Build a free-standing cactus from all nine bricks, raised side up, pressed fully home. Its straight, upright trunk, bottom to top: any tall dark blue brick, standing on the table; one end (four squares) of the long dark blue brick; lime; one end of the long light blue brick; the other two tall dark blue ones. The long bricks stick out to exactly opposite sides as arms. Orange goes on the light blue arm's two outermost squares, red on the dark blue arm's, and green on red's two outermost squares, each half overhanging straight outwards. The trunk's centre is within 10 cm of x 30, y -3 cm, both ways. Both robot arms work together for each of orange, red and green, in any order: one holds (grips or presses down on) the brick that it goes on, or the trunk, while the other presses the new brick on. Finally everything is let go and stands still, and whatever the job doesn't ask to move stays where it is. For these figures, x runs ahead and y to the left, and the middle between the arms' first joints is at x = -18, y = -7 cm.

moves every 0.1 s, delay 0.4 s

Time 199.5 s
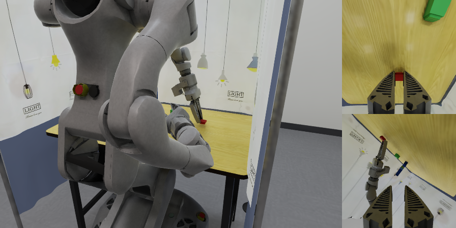C522 R494593486475503597423560479044e471548356 L536626534531594484543501590029e451493513

L473476480496524480490
L473478480499523479490
L472479480501522478490
L470479477501521476490
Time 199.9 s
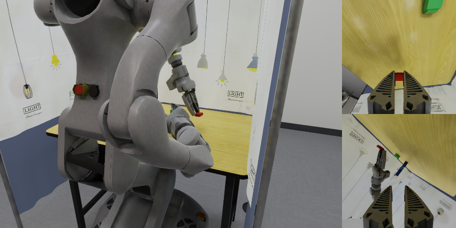C522 R494593486475503597423560479044e471548356 L528614526538586466565501576029e439485522

L468479476501520476490
L463480472501518476490
L458479470500517476490e455520507
L460482474498513480490e459521505
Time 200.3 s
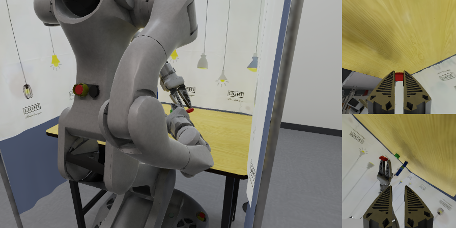C522 R494593486475503597423560479044e471548356 L517606517547574452584479550029e422486529

L465487479497509485490
L475491486498506490490
L482493491498503493490
L491496497499501496490
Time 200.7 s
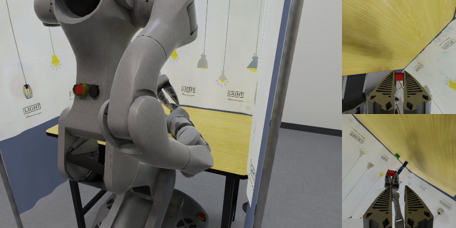C522 R494593486475503597423560479044e471548356 L502598506554558440582450526029e407491532

L497498500
hold
hold
hold
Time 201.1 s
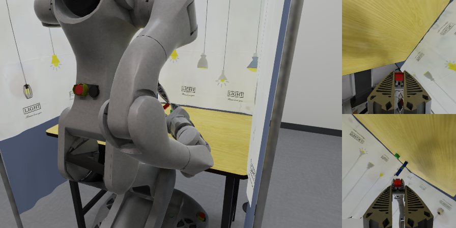C522 R494593486475503597423560479044e471548356 L492595500556549434577440521029e399496533

R499501507
R498502513
R497501518
R496501519500500499500
R497500517
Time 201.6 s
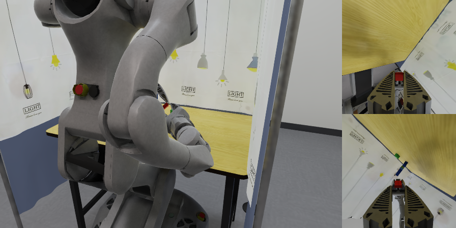C522 R494593486475503597423560479044e471548356 L492595500557549434577439521029e398497533

R498500514e504503500
R499500509500500498460e506501497
R500500504500500498460
R499500501500499499472
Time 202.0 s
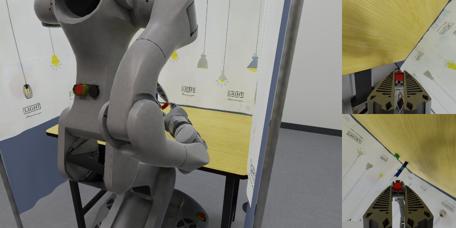C522 R493594492476503597423560479044e470550358 L492594500557549434576439521029e398497533

R499500501500499499472
R499500501500500499472
hold
hold
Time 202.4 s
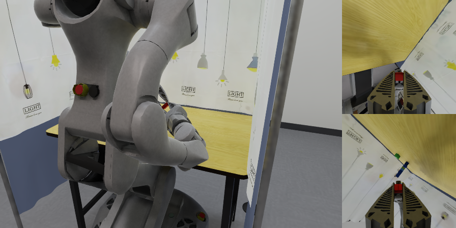C522 R493594495477503597423560479029e471551358 L492594500557549434576439521029e398497533

hold
hold
L500500499499500500516
L500500499499500500516
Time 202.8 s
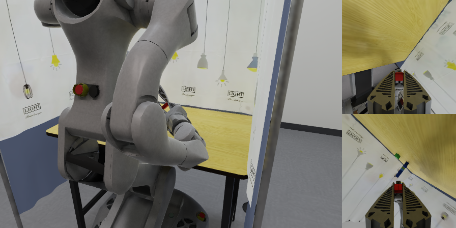C522 R493594495477504597423560479029e471551358 L492595501557549434576439521029e398497533

L500500499500500500515
hold
hold
hold
hold
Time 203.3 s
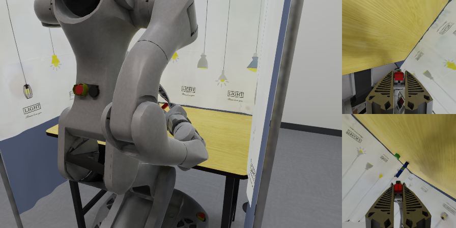C522 R493594495476504597423561479029e471551358 L492594500557548433576439521041e398497533

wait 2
L492493510
L484486519
R505504506500500493490 L484469514493497497500
R510508512500500486490 L489455506487493494500
R512504522503499478490 L496449501481488492500e464508494
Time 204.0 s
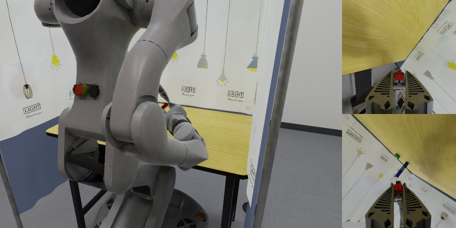C522 R493594495476504597423561479029e471551358 L492594500557548434576439521043e398497533

R508499527505498472490e507517515 L502445501478485491500e457514491
R501491529509496471490e510516513 L500456507476482491500
R495489528510494472490 L501463516477481492500
R485486527511492473490 L499472528477480493500
